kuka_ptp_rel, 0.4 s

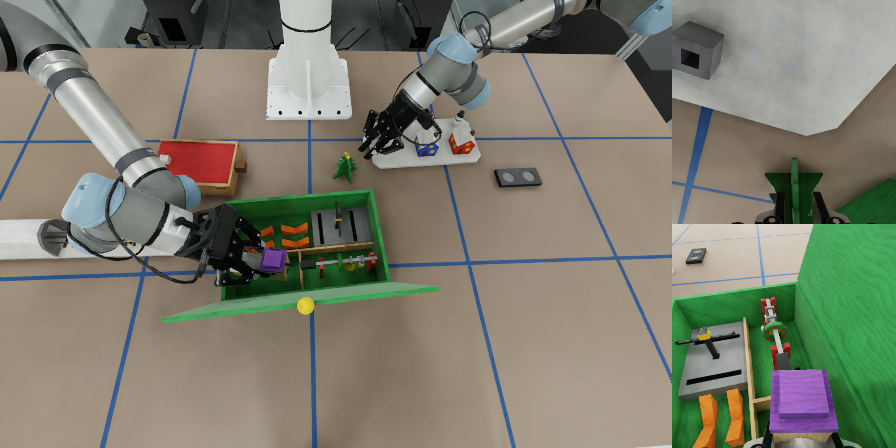R joints 47 -47 55 -12 130 5, 617 -99 108, 11 68 -73, 99 -17 -1, 45. L joints -13 -98 -103 -154 -86 -198, 299 149 64, 28 -58 -76, 90 43 0, 26. Camera 804 7 707, -41 7 -91, 6 100 5

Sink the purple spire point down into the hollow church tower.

R: PTP_REL {A1 -0.60, A2 0.82, A3 -2.96, A4 2.11, A5 -0.60, A6 0.01}
R: GRIP(4.8)
L: GRIP(26.1)
